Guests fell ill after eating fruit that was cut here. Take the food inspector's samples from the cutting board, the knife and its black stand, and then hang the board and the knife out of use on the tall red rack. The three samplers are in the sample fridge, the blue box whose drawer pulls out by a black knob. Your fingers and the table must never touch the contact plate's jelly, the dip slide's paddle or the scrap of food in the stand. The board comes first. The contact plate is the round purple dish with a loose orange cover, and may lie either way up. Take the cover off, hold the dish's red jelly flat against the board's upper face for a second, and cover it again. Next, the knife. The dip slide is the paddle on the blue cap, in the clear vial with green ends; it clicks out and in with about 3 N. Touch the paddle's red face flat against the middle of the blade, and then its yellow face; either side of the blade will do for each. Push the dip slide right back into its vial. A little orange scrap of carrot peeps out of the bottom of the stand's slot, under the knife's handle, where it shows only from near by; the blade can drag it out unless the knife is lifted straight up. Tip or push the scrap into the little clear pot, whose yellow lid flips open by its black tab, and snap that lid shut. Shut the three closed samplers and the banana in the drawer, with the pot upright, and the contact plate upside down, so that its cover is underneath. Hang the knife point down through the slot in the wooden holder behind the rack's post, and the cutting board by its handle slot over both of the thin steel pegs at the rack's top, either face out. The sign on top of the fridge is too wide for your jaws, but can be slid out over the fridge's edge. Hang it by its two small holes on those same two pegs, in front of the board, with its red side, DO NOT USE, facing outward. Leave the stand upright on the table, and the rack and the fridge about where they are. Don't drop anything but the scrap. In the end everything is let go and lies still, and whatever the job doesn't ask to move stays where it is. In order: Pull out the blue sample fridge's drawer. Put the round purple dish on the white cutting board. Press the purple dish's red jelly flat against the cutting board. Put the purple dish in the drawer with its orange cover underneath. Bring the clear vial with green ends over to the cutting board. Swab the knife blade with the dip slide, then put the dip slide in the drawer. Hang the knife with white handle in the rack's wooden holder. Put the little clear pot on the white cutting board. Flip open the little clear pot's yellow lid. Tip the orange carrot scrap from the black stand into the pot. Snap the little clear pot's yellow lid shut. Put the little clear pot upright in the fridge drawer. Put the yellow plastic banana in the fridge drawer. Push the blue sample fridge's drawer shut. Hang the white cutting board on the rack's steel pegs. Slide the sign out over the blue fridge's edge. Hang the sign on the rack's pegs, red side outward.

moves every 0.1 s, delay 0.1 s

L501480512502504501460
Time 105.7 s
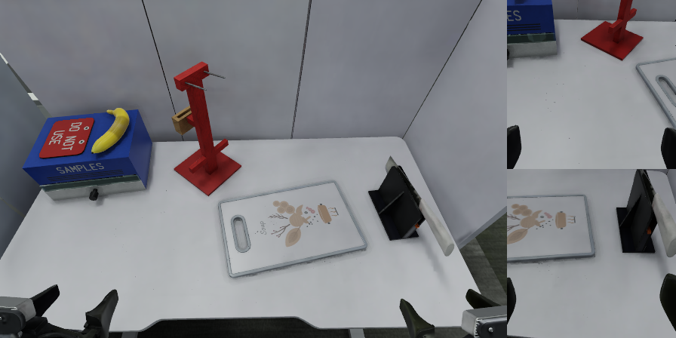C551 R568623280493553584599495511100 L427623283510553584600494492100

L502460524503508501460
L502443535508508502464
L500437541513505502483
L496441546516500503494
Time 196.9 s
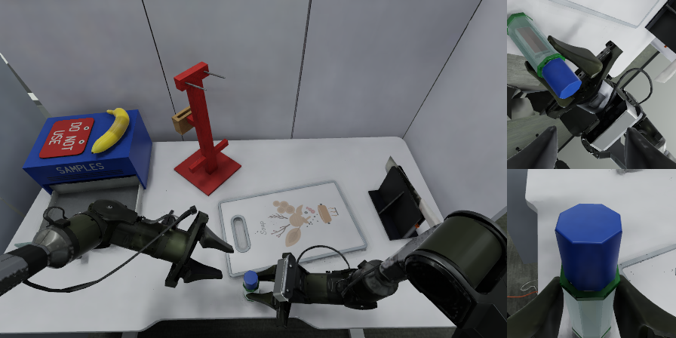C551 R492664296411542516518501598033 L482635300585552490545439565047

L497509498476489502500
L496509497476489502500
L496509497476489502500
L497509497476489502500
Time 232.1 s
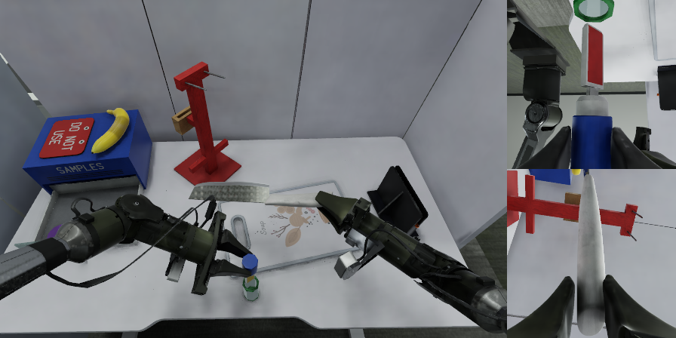C551 R525617323427503569488401491019 L493633297584553485517500598028

L501506500
L501504500
hold
hold
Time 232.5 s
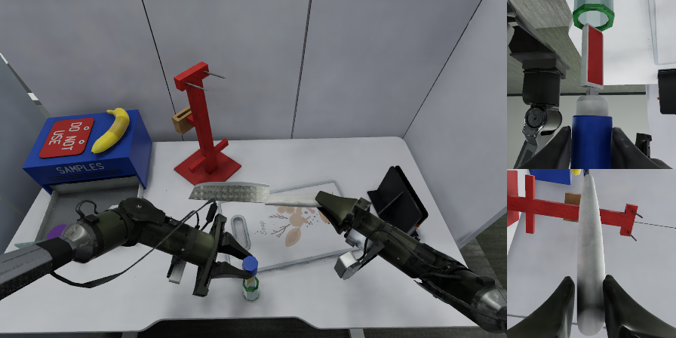C551 R525617323427503569488401491019 L493636297584553485517500598028

L501498499
L501498499
L501498499
L500498499
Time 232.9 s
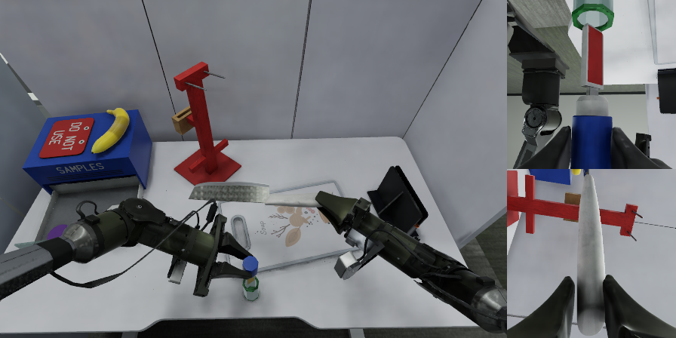C551 R525617323427503569488401491019 L493635297584552485517500598028

hold
L500504500
L500510500
L500522500
L500530500
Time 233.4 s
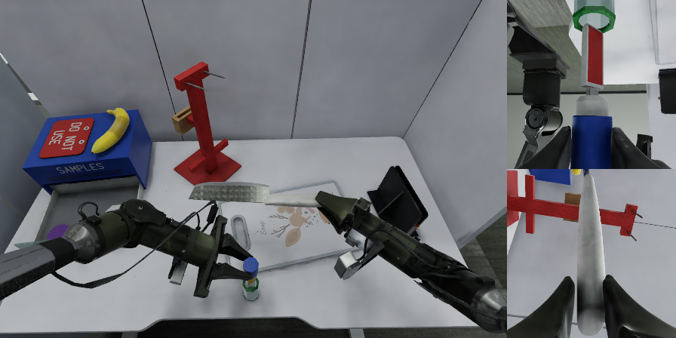C551 R525617323427503569488401491019 L494638296584552484518501598028

L500525502
L500522502
L500519502
L500519501
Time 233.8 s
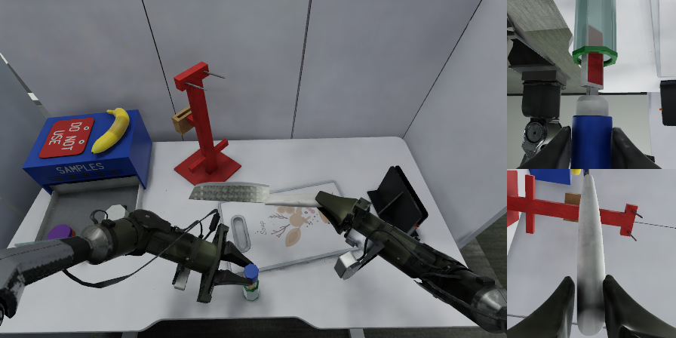C551 R525617323427503569488401491019 L494645296584552484518501598028

L500517501
L500514501
L500512501
L499510500
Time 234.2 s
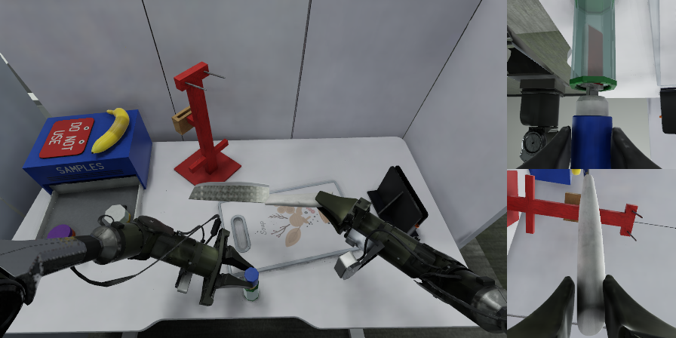C551 R525617323427503569488401491019 L494650297584552485518500598028

L499510500
L499510500
L499510500500500499490
L499507500
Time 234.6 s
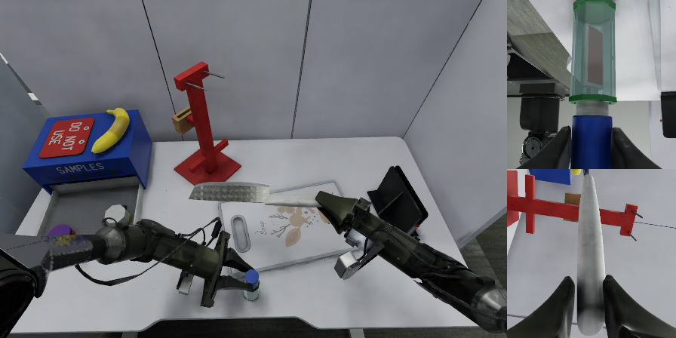C551 R525617323427503569488401491019 L494653297584552485518500598028

L499504500
L499503499
L498502499
L499502499
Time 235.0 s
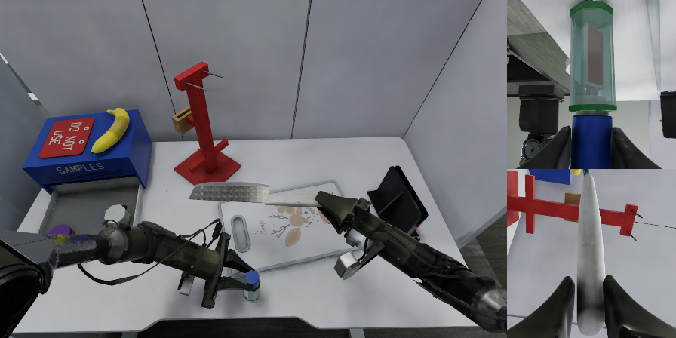C551 R525617323427503569488401491018 L494654297585551485518499598028

hold
hold
hold
hold
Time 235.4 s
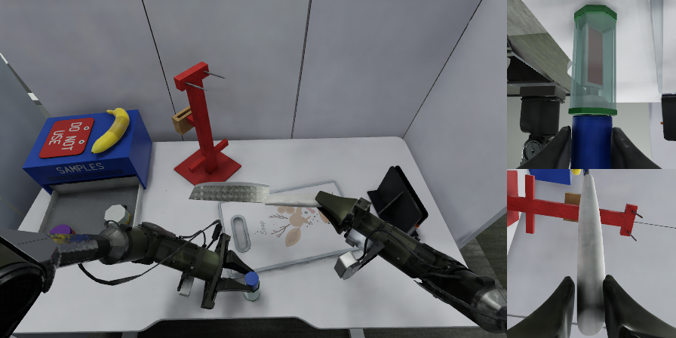C551 R525617323427503569488401491018 L494655296584551485518500598028

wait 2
L500484500
L499469499501501500490
L497456494506503501490
L495448490510506501490
L491453485515509503490
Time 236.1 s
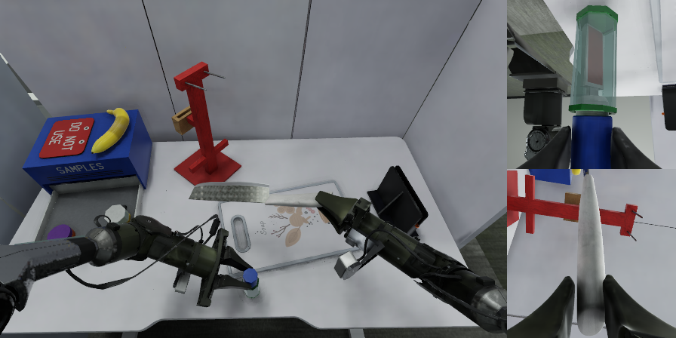C551 R525617323427503569488401491018 L492644295584553485520495598028

L488459481519511504490
L484467482521511506490
L481471485523509507490
L477476492523506510490
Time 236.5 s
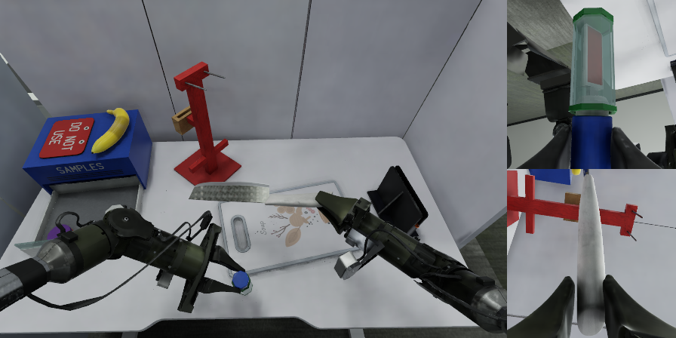C551 R525617323427503569488401491018 L488634290580559486531479593028

L474479498523504511490
L471483507522501513490
L469485514522499514490
L466487523520496515490
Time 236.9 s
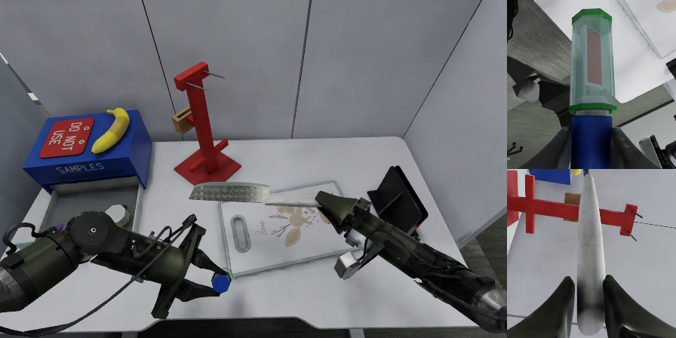C551 R525617323427503569488401491018 L478628289569572498542462582028

L464488529519493516490
L474490524514494511490
L474491526512492511490
L473491530512491512490
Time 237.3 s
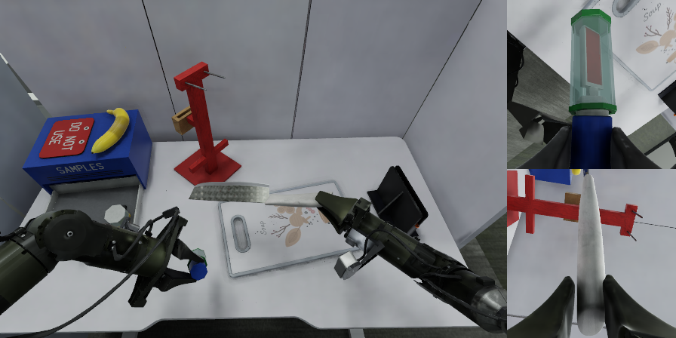C551 R525617323427503569488401491018 L469627294558581510545458579028

L475491529511491511490
L472492532510490511490
L470493534509489512490
L471494534509490511490
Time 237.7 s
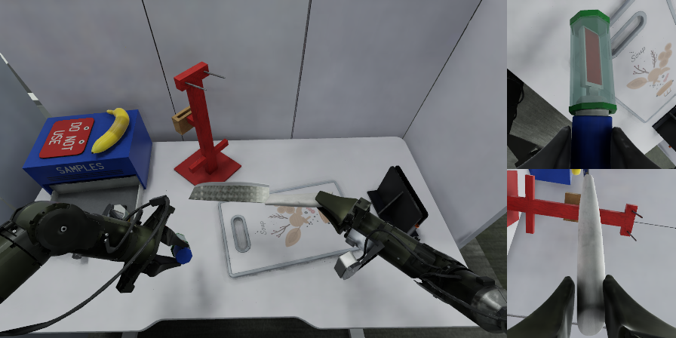C551 R525617323427503569488401491018 L460626303544587523544457579028

L470495535507489512490
L468496536506489512490
L468496536506489512490
L467497535506489513490
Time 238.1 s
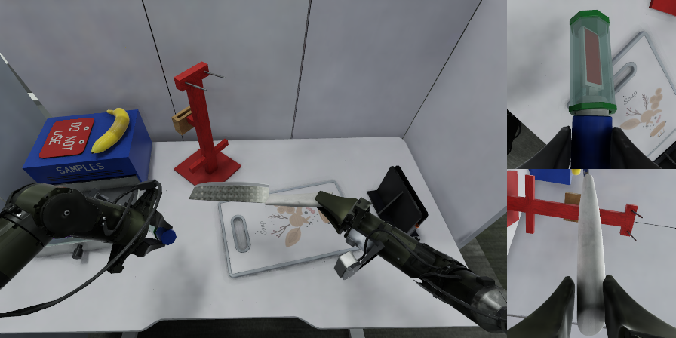C551 R525617323427503569488401491018 L450627312528591530541460582028

L466498535505489513490
L465498536504488513490
L463500535503488513490
L462501534503489512490
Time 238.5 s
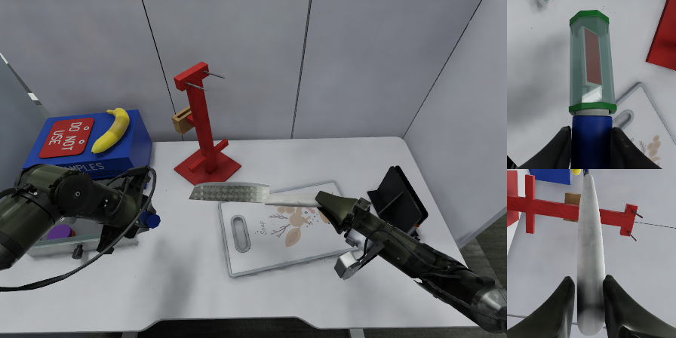C551 R525617323427503569488401491018 L440629320513594532538465586028

L461501534503489513490
L473498526503493509490
L473499525503493509490
L469502526502492509490
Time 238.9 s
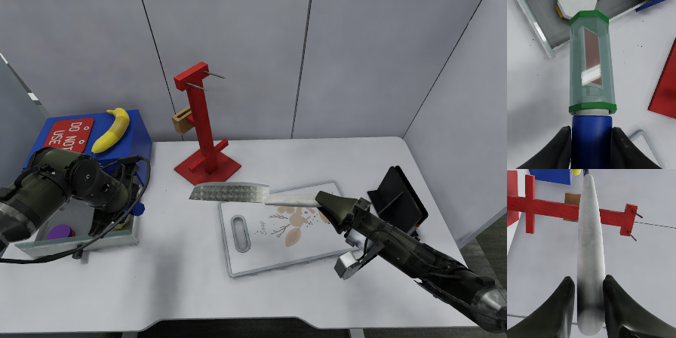C551 R525617323427503569488401491018 L429631329497595531533471590028

L463504529501490511490
L472501524502493509490
L471502523502493509490
L467504523501493509490
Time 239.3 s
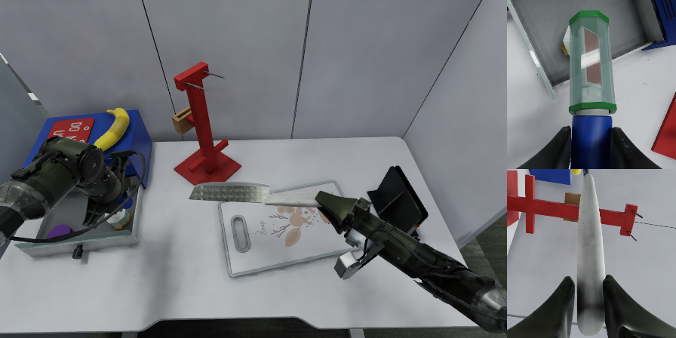C551 R525617323427503569488401491018 L419635334485595527528477593028

L461507525500491511490
L470504521501493509490
L470505519501494509490
L467507519500494509490
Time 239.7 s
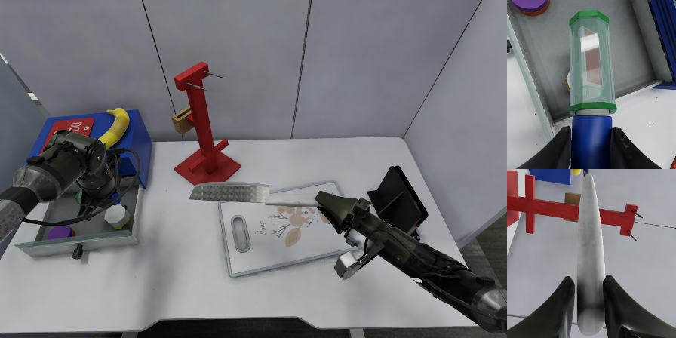C551 R526617323427503569488401491018 L409639339474594522522484596028

L461510521499493510490
L470506518500494508490
L469507516500495508490
L467509516499494508490
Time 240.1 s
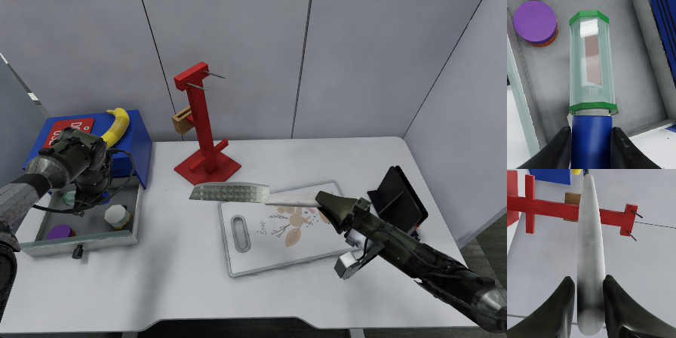C551 R526617323427503569488401491018 L399644343465592515516491598028

L461513516498494509490
L469508514500495508490
L470510511499496508490
L468513511499495508490
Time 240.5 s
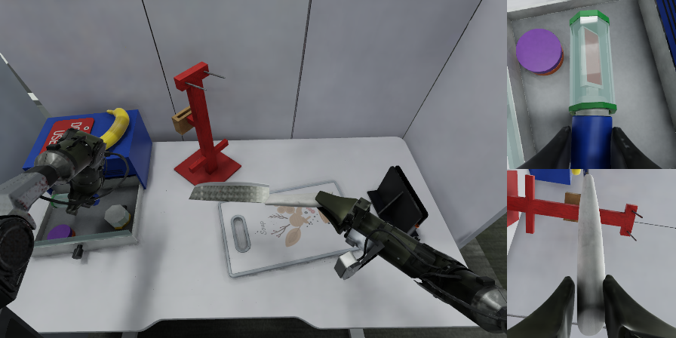C551 R526617323427503569488401491018 L389650345457590507510498599028

L463518511498495508490
L471512510500496506490
L479514511501498505490
L485516512503500504490
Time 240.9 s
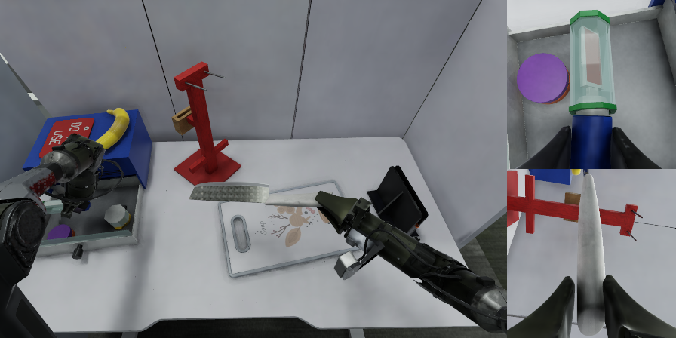C551 R526617323427503569488401491018 L380657345452588498505505600028

L488518512504500503490
L491512511504501502490
L493511508504501502490
L495510508504501502490
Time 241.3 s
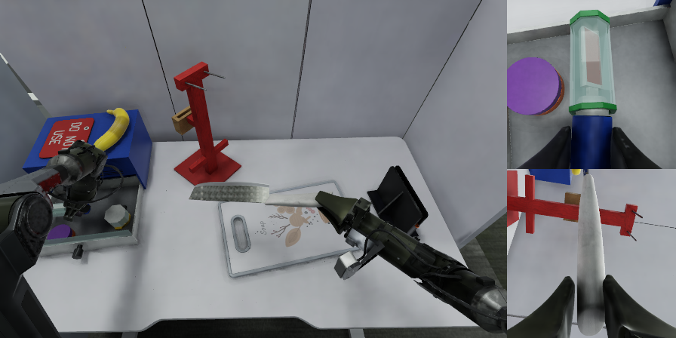C551 R526617323427503569488401491018 L378663346451587498504505600028

L496510508504501502490
L496509508503501501490
L496507507503501501490
L497506507503501501490
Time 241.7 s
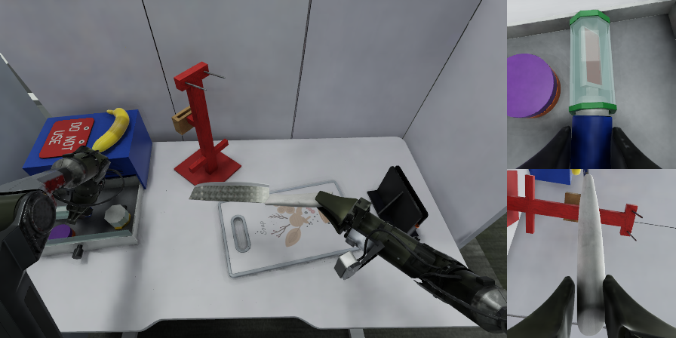C551 R526617323427503569488401491018 L377667346450587498504505600028

L497506507504501501490
L497506507504501501490
L497503507504501501490
L497500507503501501490
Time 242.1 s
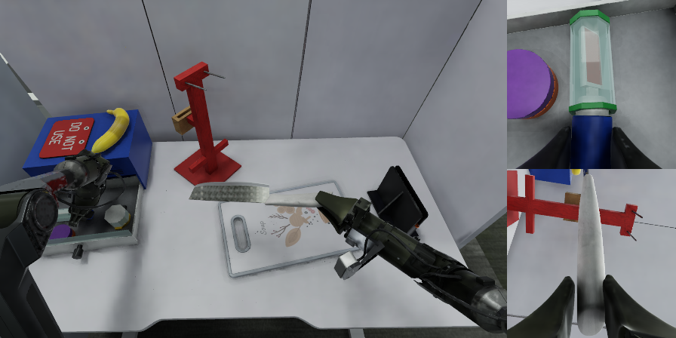C551 R526617323427503569488401491018 L377670346450587498504504600028

L498498507503501501490
L498498507503502501490
L498497507503502501490
L498497507503501501490
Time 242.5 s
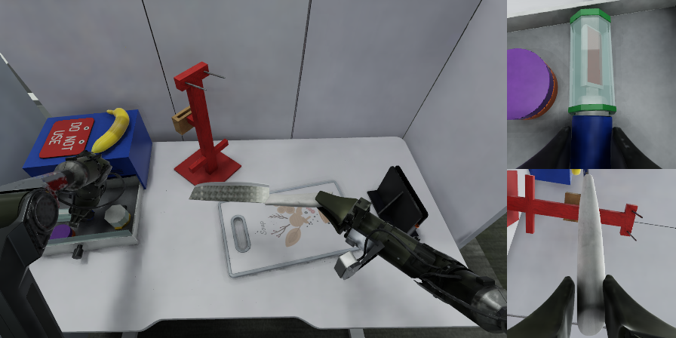C551 R526617323427503569488401491018 L377670346450587498504504600028

L498498506503501501490
L499498504
L499498503
hold
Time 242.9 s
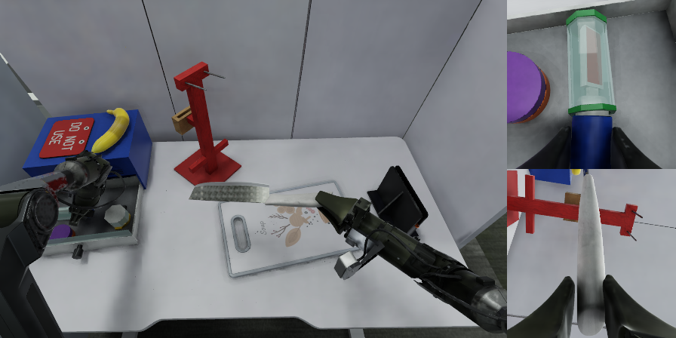C551 R526617323427503569488401491018 L376670348450586501505502600028

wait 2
L500502500
L500505500
L500506500
L500508499
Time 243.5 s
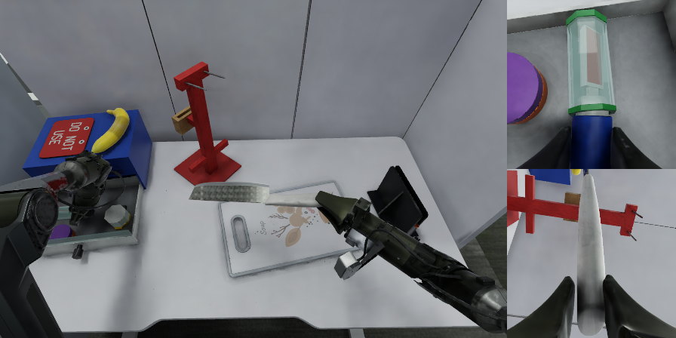C551 R526617323427503569488401491018 L376670348449586502505501600028

L501511499
L501510499
L501508498
L501506498
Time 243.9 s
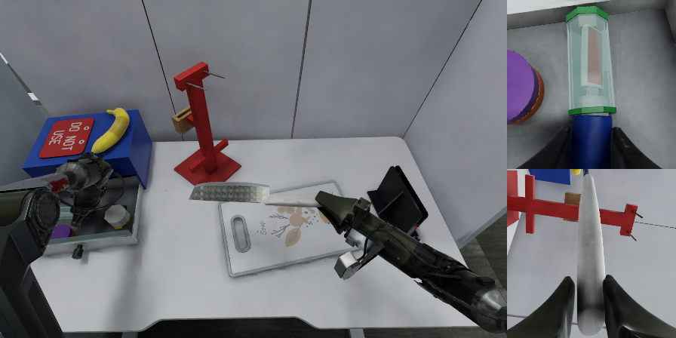C551 R526617323427503569488401491018 L376672348449586502505500600028

L501505498
L501504499
L501504498
L501504499
L501503499
L501503499
L501503499
L501503499
L501503499
L501502499
L501502499
L500502499
L500502499
L500502499
L501502499
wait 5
L500501499499500500515
L500501499499500500515
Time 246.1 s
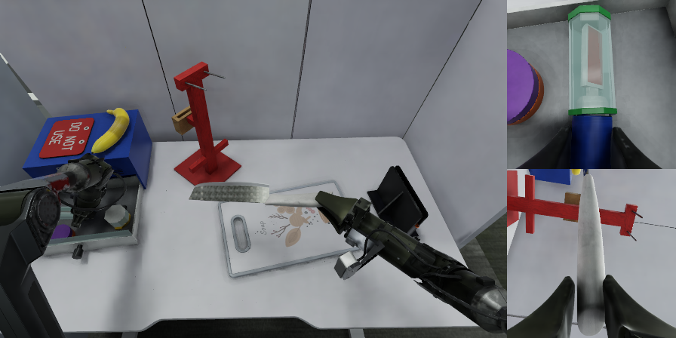C551 R526617323427503569488401491018 L376673348449586502505501600031

L500500500500500500511
L499492504
L499490505503500501500
L499490505
